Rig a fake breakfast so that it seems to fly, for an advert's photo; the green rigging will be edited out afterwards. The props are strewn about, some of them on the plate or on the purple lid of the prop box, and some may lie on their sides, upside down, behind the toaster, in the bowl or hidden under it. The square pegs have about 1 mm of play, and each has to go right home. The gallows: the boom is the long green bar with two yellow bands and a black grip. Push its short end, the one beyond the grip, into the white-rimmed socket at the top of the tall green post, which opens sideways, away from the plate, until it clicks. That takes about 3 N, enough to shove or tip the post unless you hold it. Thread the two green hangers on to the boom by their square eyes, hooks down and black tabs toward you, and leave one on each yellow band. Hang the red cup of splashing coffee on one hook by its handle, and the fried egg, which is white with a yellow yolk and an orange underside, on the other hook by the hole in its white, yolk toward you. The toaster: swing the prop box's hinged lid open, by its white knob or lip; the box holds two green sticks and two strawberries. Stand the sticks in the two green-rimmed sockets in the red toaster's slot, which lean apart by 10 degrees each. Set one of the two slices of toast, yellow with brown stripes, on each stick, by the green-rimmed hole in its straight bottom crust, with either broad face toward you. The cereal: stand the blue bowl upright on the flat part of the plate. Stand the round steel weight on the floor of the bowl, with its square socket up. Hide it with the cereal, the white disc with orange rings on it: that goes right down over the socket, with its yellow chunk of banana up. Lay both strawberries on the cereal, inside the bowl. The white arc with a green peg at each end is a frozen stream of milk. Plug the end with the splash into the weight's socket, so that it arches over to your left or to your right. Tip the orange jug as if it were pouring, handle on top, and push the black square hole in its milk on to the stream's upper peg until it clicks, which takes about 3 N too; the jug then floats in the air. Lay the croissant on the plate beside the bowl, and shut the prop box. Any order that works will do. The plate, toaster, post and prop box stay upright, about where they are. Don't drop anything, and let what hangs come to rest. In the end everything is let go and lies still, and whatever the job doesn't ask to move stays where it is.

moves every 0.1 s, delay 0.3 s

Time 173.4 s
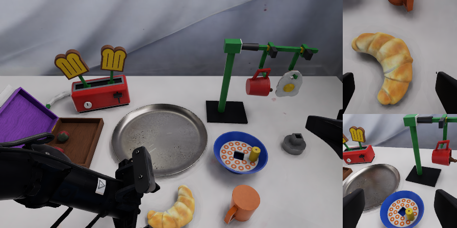C543 R560565317453533582588524541075 L492610300564576512518501402088

L503500497
L502500498
hold
hold
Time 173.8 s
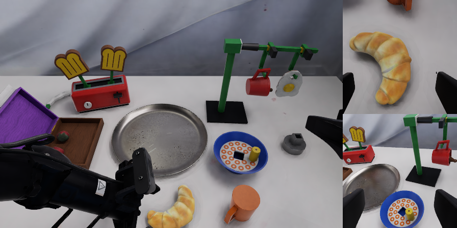C543 R560565317453533582588524541075 L493611299564576512518500402088

hold
L505508501500501500480
L509515503500501500480
L511517504501501500490
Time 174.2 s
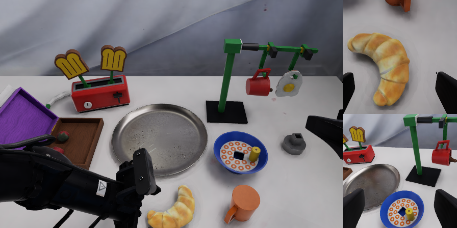C543 R560565317453533582588524541075 L493611299564576511518500402088

L509512506
L508508508
L506507509
L505507509
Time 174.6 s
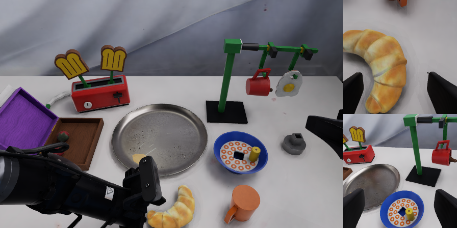C543 R560565317453533582588524541075 L495616298564576509516497401069

L505506509
L505506508
L505506508
L504505508
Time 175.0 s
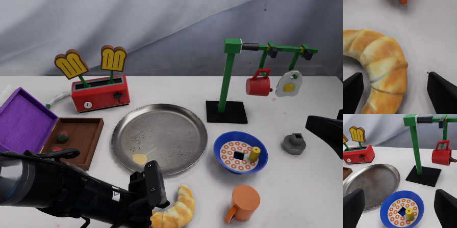C543 R560565317453533582588524541075 L497619298565576509516497401069

L502502508
L501500507
L501499507
L501499507
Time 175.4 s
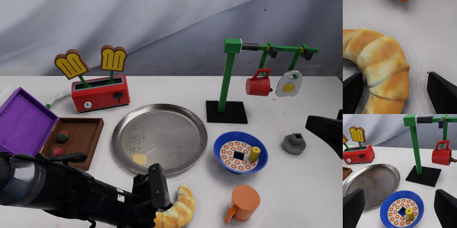C543 R560565317453533582588524541075 L498622299565576509516498401069

L500499507
L500498507
L500499505
L500499503
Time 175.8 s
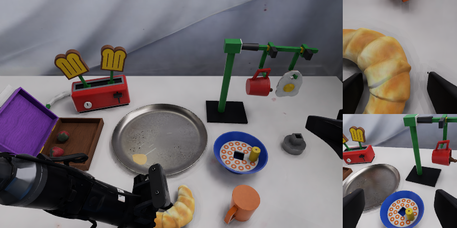C543 R560565317453533582588524541075 L498622299565576509516498401069

hold
hold
hold
hold
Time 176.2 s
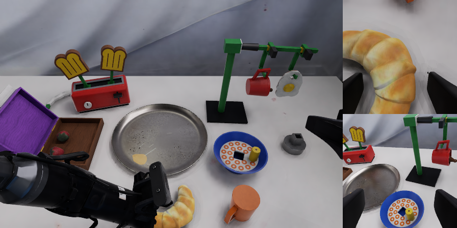C543 R560565317453533582588524541075 L498622300564576511517500401069

L500500500500500500460
L500500500500500500460
L500500500500500500460
L500500500500500500460
L500487501500500500460
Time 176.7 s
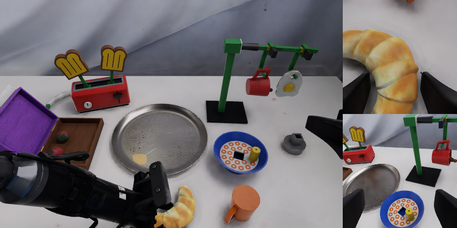C543 R560565317453533582588524541075 L498622300564576511517500401049

L500474501500500500460
L502471506501498500490
L503476511502497500490
L508484531504490500490
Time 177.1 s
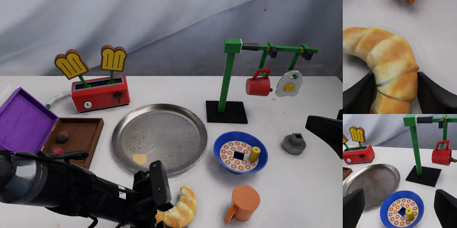C543 R560565317453533582588524541075 L498619300564576511517500401043

L512488549507485499490
L516487568509478499490
L516489579509473499490
L514488585509469498490
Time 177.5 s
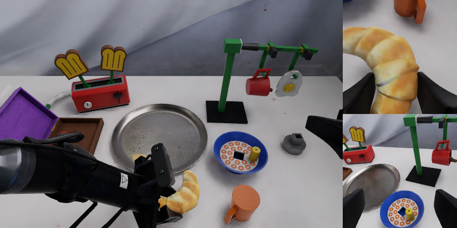C543 R560565317453533582588524541075 L501612307564575517522503402043

L511487586508467497490
L506487586506463496490
L502487586505459495490
L496491582502454494490
